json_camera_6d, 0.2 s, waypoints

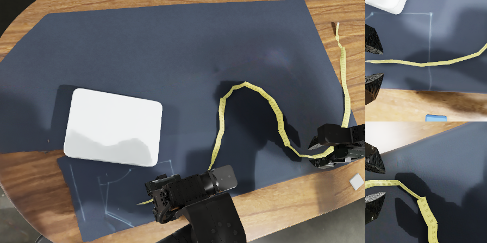R 387 99 1011, -32 28 90, 4 -95 31, 31. L -72 194 818, -33 29 90, 31 93 -19, 31. Camera 851, 32 -28 -90
{"right": {"position": [0.387, 0.099, 1.011], "rotation": [-0.945, -0.136, -0.296, 0.039, -0.949, 0.312], "gripper": 0.031}, "left": {"position": [-0.072, 0.194, 0.818], "rotation": [0.893, -0.219, 0.394, 0.311, 0.932, -0.186], "gripper": 0.031}}

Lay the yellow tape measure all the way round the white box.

{"right": {"position": [0.386, 0.099, 1.013], "rotation": [-0.945, -0.136, -0.296, 0.038, -0.949, 0.314], "gripper": 0.030}, "left": {"position": [-0.072, 0.193, 0.820], "rotation": [0.893, -0.221, 0.393, 0.312, 0.932, -0.185], "gripper": 0.030}}
